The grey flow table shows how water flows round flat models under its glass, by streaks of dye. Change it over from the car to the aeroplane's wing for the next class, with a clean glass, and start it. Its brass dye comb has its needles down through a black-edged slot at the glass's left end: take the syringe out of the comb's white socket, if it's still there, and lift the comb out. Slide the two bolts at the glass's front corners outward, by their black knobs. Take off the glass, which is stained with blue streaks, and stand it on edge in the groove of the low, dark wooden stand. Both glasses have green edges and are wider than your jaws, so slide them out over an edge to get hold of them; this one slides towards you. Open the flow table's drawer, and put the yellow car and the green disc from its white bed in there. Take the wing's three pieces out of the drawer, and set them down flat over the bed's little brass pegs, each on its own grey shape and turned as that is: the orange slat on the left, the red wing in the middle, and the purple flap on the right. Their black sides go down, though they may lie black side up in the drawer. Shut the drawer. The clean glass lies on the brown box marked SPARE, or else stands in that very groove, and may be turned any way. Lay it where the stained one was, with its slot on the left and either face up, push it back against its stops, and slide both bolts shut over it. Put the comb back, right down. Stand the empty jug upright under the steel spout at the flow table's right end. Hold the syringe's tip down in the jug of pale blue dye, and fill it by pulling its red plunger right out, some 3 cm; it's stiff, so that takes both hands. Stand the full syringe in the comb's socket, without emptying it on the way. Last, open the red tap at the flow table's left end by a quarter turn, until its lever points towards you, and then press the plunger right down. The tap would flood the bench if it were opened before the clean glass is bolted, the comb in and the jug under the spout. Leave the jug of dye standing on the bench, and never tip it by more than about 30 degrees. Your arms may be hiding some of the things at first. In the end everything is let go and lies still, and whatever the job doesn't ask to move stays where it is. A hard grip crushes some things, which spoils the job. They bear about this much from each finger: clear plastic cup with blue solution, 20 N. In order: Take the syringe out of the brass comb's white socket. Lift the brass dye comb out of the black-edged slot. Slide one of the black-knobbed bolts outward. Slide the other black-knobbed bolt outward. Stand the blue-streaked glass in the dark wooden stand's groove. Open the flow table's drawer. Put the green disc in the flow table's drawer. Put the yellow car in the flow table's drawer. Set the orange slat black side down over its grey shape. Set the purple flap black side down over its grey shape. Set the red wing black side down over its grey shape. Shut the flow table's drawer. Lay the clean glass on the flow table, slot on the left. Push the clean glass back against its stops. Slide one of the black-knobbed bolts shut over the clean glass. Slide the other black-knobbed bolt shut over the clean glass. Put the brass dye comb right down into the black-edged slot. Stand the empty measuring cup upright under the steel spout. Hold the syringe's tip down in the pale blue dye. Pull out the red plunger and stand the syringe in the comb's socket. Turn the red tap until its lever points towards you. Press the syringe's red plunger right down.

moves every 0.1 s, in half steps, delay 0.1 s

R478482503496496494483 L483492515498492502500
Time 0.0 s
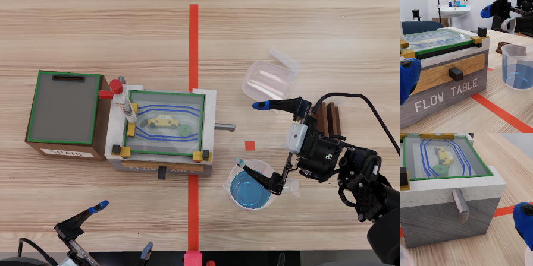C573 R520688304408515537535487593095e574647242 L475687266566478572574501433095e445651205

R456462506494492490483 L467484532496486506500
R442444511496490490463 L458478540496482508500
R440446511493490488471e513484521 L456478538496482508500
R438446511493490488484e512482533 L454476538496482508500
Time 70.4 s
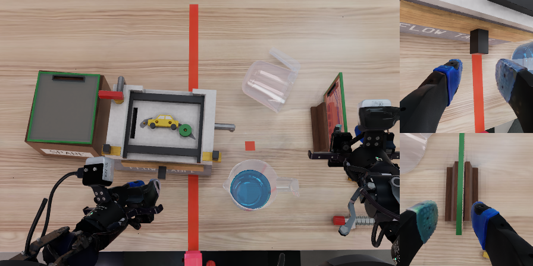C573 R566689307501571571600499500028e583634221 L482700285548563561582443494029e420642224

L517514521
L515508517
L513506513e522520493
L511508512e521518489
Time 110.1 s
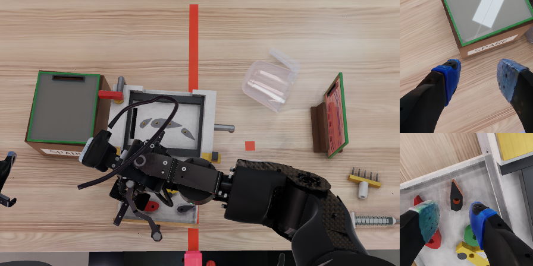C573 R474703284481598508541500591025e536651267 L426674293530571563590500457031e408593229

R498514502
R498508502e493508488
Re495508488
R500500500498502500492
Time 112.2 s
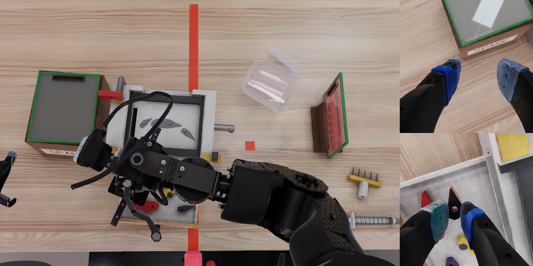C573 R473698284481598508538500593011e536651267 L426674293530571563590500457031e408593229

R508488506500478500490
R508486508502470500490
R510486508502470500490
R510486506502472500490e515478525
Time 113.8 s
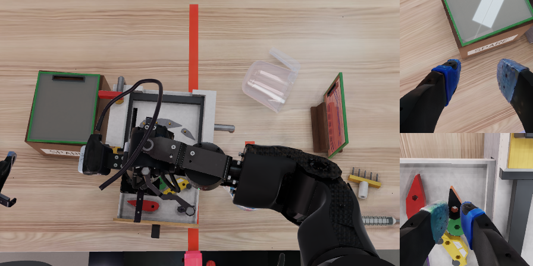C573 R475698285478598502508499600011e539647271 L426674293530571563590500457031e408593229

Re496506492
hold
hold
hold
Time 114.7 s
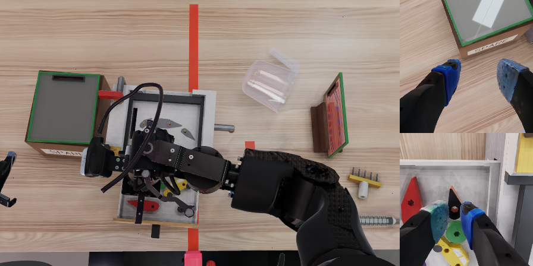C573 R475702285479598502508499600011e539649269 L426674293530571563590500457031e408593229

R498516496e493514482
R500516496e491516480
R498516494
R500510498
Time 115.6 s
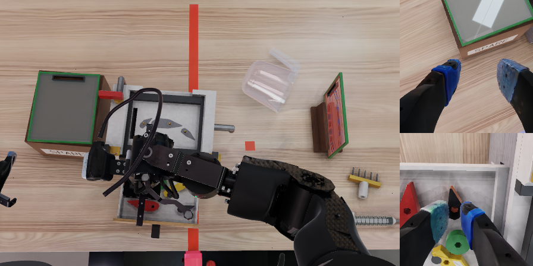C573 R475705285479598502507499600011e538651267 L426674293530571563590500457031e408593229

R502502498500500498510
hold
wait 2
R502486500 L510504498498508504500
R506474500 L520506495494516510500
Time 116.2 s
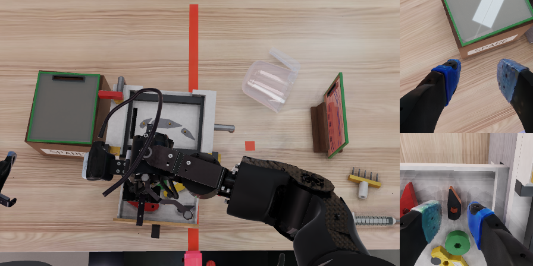C573 R475705285480598502507499600022e538651267 L426674293530571563590501456031e408593229

R508464502 L536510494491526516500
R514462505500502502500 L546512498491530518500
R520472501502504506500 L552514497491532518496
R526482499504508508500 L554514497491534518500
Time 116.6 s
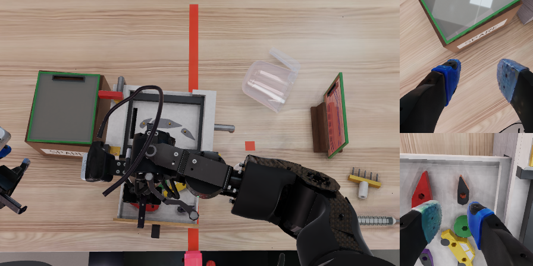C573 R476699283478598501506500600022e540651267 L432677291531580552581507441031e408595230

R545490488504512510500 L554512497491534516495
R561492479505514514500 L556512497491534516500
R577494480503518516500 L550510500495528514500
R586496488503522514500 L548506504497524512500
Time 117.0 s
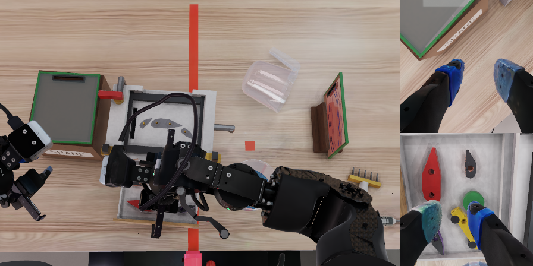C573 R483696280469595505513499599022e552651262 L441681289529588538564511424026e407602232

R588498494505522512500 L542506502495522512500
R588496500505522512500 L542506504496524510500
R590496508502524510500 L542506504496524510500
R593496512502526508500 L540506504496522510500
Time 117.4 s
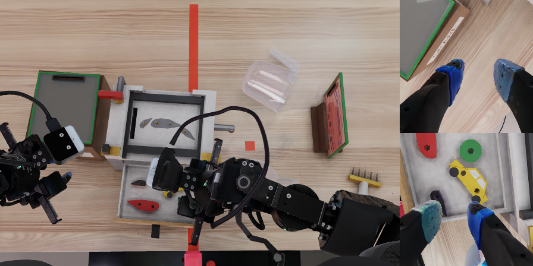C573 R497694279459590513527498596022e569648253 L448683287525593528550512414026e406610234

R562498507502516504500 L530500507500514504500
R561496511502516502500 L530502507500514504500
R561488517504520508500 L530506503496518510500
R583488524504526506500 L542508502494522510500
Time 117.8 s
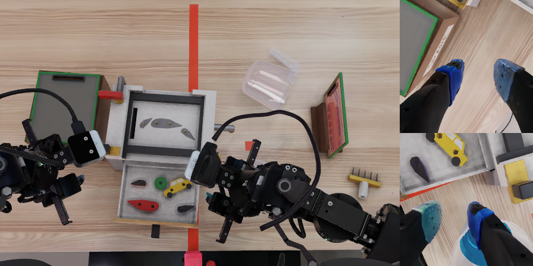C573 R509693281456587519539499592022e579640246 L453685287522595522540512409026e407618238

R561494513502516502500 L532502504498514506500
R559490517504516500500 L532502504498514506500
R561480523506520506500 L532506502496518510500
R579478528506526504500 L544510502494524510500
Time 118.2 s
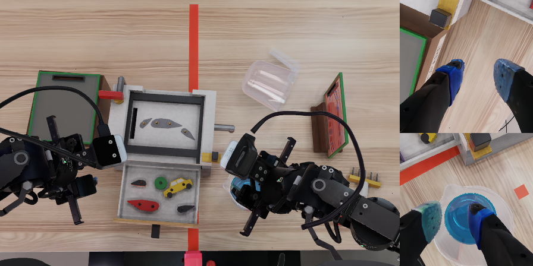C573 R519691284454585527550500587022e586631241 L459686286517597516528511405026e410625243

R557488517504516498500 L530504505498514506500
R553484515504516498500 L528504507498514506500
R557474519506522504500 L530508503497518512500
R575470524508526502500 L542510502495522512500
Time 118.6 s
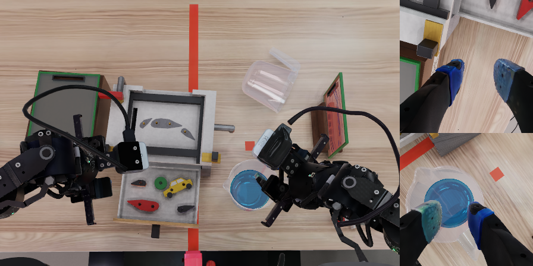C573 R530687288455582535561499579022e591621238 L464688285512599510516508402026e414632249

R581470518508524498500 L546510504494522510500
R579470512508524498500 L542510506494520510500e535510558
R572472509506522498500 L540508504494518508500e533500556
R548484504502514496500 L523500511500512506500
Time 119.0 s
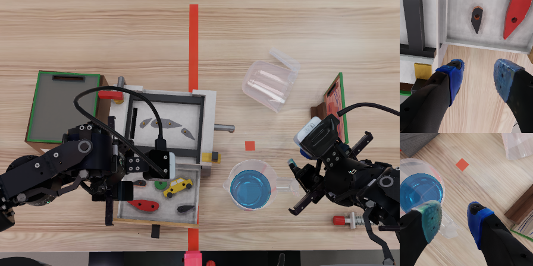C573 R543681292460579547574497567022e593607236 L472691284505600503501503400026e421637257

R540490500502510496500 L517498513502508504500
R536490500504510498500 L512504505498508506500
R538492498502510498500 L514504505498508506500
R526496499500506498500 L512510503500506504500e513498519
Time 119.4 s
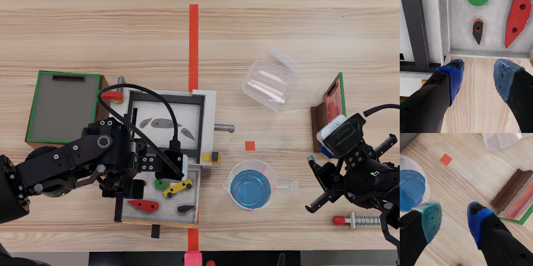C573 R549678292464578552579496562022e592599235 L475692285502600502495502400026e424637262

R514498499 L508514504e509496514
L502510506
L502510508
L502512506
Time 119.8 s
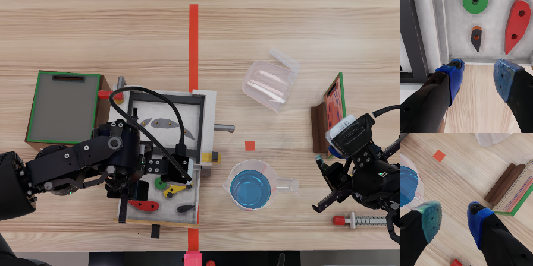C573 R552678292466578552580495560022e592597235 L476694285500600502493502400026e426637264

L500516502
L500516500
L500516500
L502510500
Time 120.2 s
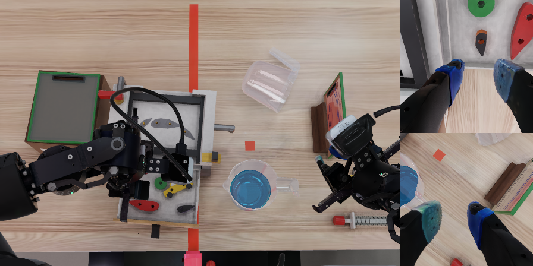C573 R552678292466578552580495560022e592597235 L476696285500600503493503400026e426638264

L502504498
hold
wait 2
L500512498496502500500
L500522498494504502500
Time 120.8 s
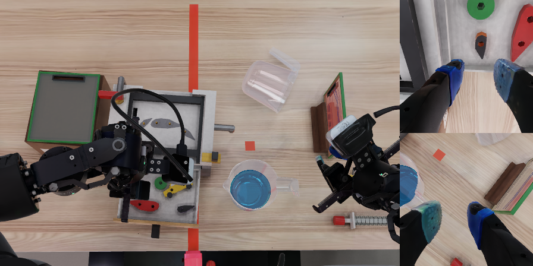C573 R552678292466578552580495560022e592597235 L476697285500600502493502400026e427639264

L500526498
L502522498
L502514498
L500512498
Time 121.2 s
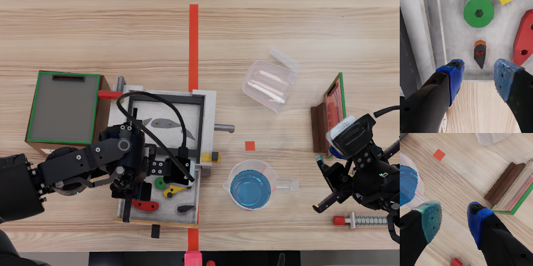C573 R552678292466578552580495560022e592597235 L476701285499600500492500400026e428640264

L500514500e503514488
L500516500e505516486
L500516498
L500514498
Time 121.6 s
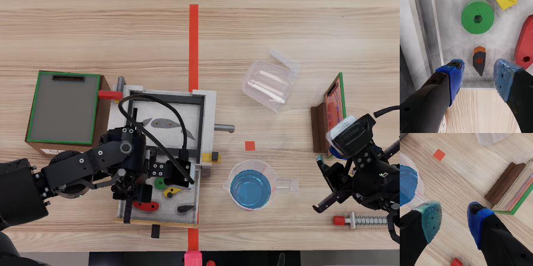C573 R552678292466578552580495560022e592597235 L476704285499600500491500400026e429642262

L500508502
hold
L502500502500500498492
L500500502500500498492
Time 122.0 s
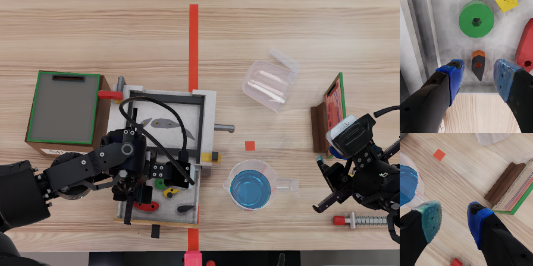C573 R552678292466578552580495560022e592597235 L476705285499600499491499400025e429643262

L498500502500500500485
L498500502500500500487
L500500502500500500490
L498500502500498500492
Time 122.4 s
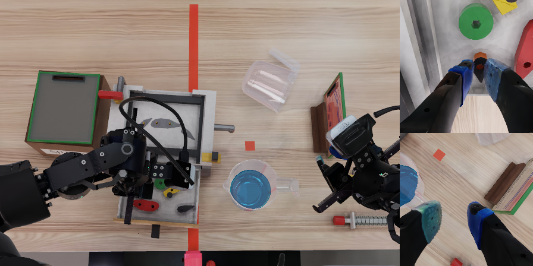C573 R552678292466578552580495560022e592597235 L476705285499600499491499400010e429643262

L498500502500500500495
L500500500500500500495
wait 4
R486494493498500510500 L500480500
R471488485499498518500 L500462500
R459484478497494528500 L502454502504502496490
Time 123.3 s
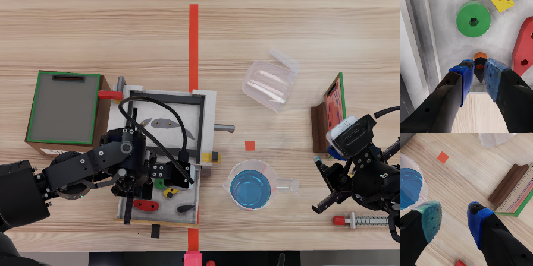C573 R550677291462577552580499560022e592596235 L476704284499600498491498400010e429642262

R451480472496492534500 L502458506506502494490
R449478472496494536500 L502470502506504490490
R449478472496494536500 L502478502505506486490
R447478471496492538500 L504476496507508478490
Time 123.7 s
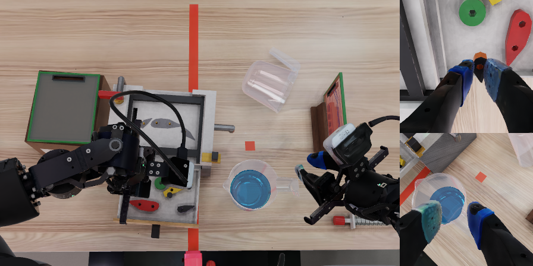C573 R540673286442566548575518564022e592596235 L477697284505600500489501401010e426639261

R446480469496492538500 L506470492509510472490
R444482469494492538507 L505468488508512468490
R445482471494492538507 L503470488508512468490
R443480471496494540508 L503470486508512468490
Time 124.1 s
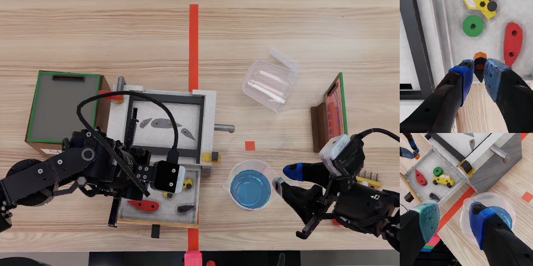C573 R531668281426552543565537567024e592598236 L480692283524597505483509402010e420636256

R443478471496494540500 L503470484508512468490
R442478469494492540506 L503470484508512468490
R445478471496492540500 L501470486509512470490e470454469
R443480471496492540506 L503470484509514470490e475454475
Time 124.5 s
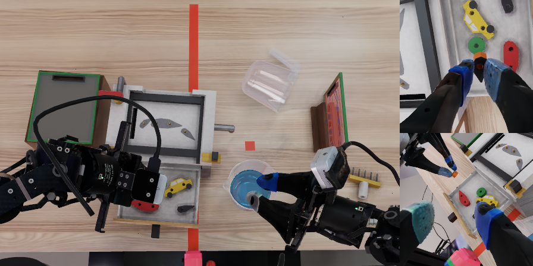C573 R519663275412528537547556568034e593606236 L483685281551586508477522405010e413629248

R443478471496492540500 L503468488511514469490
R445478473496494538500 L504466492510512467490
R447478473496494536500 L503470488508512468490
R459484478495494528500 L501474488509512470490
